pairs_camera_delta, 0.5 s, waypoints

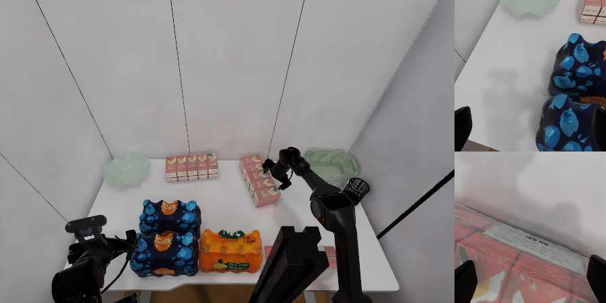R 206 125 1029, -10 49 86, 59 73 -35, 89. L -315 238 621, -24 3 97, 96 -17 24, 100. Camera 891, 3 -70 -72

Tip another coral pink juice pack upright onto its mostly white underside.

R: position x=+21 y=+15 z=+3 rotation rx=-6.4 ry=+0.8 rz=-1.0 grip=+1 | L: position x=+0 y=+0 z=+0 rotation rx=+0.0 ry=-0.1 rz=+0.0 grip=-1
